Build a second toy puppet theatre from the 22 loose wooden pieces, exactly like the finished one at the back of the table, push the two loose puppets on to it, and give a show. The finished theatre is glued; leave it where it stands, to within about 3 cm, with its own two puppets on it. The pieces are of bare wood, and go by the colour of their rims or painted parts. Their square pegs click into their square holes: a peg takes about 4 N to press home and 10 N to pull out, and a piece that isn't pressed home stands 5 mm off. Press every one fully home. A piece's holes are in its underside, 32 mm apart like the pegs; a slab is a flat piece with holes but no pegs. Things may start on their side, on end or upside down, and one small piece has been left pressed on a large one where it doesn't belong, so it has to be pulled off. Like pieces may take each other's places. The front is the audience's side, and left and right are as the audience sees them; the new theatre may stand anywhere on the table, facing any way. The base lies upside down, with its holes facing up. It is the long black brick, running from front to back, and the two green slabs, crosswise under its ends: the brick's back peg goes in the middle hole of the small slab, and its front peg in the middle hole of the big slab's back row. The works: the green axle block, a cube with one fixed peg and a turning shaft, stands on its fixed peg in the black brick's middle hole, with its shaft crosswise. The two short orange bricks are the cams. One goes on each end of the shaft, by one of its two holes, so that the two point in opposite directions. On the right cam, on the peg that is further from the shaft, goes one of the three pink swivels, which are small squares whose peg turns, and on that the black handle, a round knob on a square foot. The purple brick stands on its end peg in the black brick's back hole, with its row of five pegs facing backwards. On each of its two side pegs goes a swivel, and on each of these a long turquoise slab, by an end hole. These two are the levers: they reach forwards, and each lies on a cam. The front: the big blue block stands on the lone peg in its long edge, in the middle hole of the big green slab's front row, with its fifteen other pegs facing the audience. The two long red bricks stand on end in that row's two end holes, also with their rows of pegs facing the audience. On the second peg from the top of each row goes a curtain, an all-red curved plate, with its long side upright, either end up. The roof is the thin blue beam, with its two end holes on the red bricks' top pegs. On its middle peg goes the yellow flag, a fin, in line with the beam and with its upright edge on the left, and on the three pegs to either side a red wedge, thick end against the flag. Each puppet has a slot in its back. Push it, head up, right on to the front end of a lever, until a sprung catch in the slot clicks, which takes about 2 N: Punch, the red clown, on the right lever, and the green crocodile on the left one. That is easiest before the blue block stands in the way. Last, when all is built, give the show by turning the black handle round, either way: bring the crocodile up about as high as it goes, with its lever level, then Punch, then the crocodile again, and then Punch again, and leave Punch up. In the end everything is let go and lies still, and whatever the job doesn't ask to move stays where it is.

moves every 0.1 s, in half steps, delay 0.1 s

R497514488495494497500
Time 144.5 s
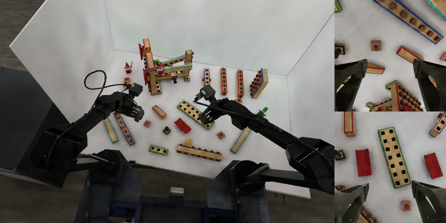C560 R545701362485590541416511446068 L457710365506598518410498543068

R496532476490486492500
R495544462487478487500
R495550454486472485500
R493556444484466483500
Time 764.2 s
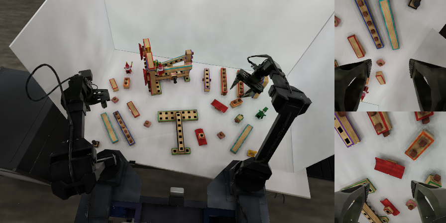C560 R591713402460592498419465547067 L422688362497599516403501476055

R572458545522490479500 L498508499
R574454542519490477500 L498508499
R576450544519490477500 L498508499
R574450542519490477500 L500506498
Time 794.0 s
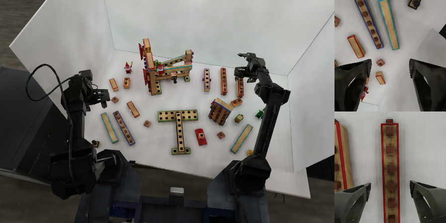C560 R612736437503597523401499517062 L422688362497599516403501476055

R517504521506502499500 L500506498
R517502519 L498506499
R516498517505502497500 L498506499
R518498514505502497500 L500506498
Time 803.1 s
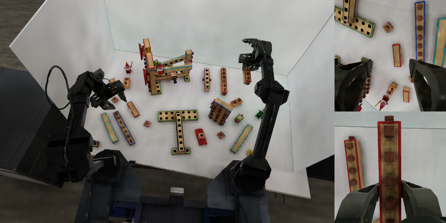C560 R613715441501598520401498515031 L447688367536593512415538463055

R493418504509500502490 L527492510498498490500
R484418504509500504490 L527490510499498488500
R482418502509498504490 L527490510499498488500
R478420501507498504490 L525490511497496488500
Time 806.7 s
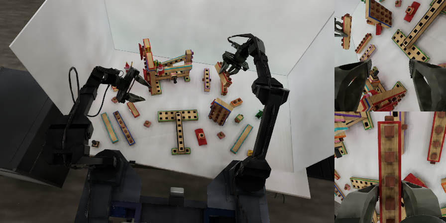C560 R572702422453588493412454509031 L479677374577563509454565440055

R465462483501496512490 L525480509497498486500
R465464483500496510490 L525480509497498486500
R473462488502496508490 L520484506498500490500
R474460487502496510490 L520484506496500491500
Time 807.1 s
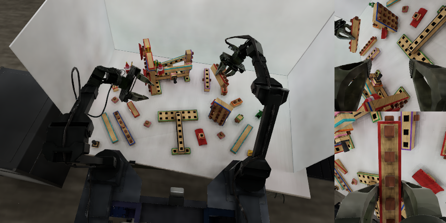C560 R566702419448585489415449510031 L482675375581558509459566437055

R474462486502498510490 L522482507495498489500
R471462482501498512490 L524478507495498487500
R467460483501498512490 L526478506495500487500
R465460481501496512490 L524480507495498487500
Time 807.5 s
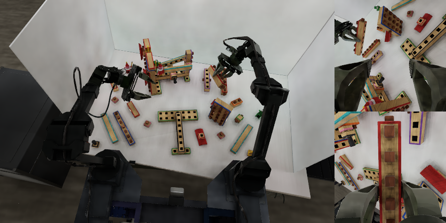C560 R562701417443581486418444511031 L484673375583554509463566435055

R465462481501496512490 L524480507495498487500
R467460481501496512490 L524480507495498487500
R479462489504496509490 L518484506498500490500
R479462489502498510490 L520482506498500490500
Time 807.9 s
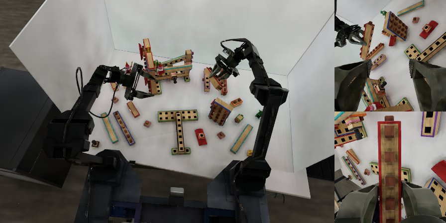C560 R557701413438576482422439512031 L487671376587549509469566432055

R476460485503498512490 L522482507495498489500
R471460482501498512490 L524478507495498487500
R469458481501496512490 L524480507495498487500
R467460481499496515490 L523478509495498487500
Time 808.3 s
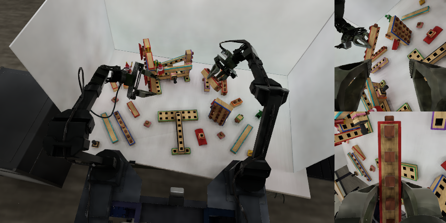C560 R554699411434572479425435514031 L490669376589545509473566430055

R466460479499496515490 L523476509495498487500
R471462480501496512490 L523480509495498487500
R473460482501498512490 L525486509498500490500
R471458480499498515490 L526492506499500494500
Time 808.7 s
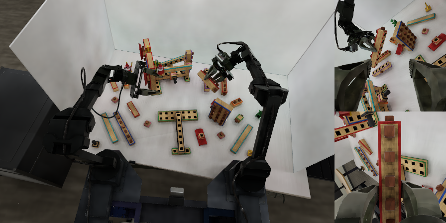C560 R549698408429566476430431517031 L493667377591540509479565427055

R468458477499496515490 L528494504
R468458477499496515490 L528496504499500496500
R468458479499496515490 L528498506
R471458480499498515490 L526498506499500494500
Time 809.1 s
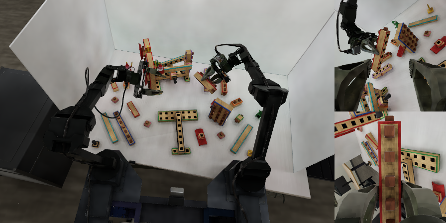C560 R545696404425559472435427520031 L497667378592539509480565426055

R475460481501498512490 L522496505
R477460481501498512490 L515494503
R475460479499498515490 L509494504
R472458478499498515490 L509494502
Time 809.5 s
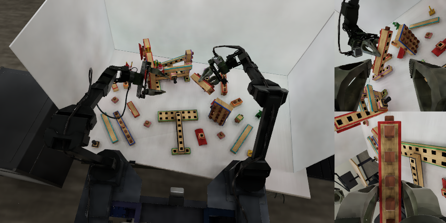C560 R541694401421553470440423523031 L499668378592538509481564426055

R472458476497498515490 L507494503
R470456478499498515490 L508492500
R470458476499498515490 L506492501
R479462482501498512490 L506492501
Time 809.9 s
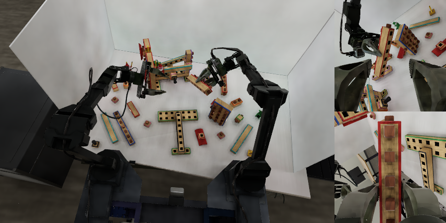C560 R536692398417546468446420527031 L499668378592538509481564426055

R481462482499498513490 L506494501
R479460478497498515490 L508492500
R474456475498498517490 L506492501
R471456474498498517490 L506494501
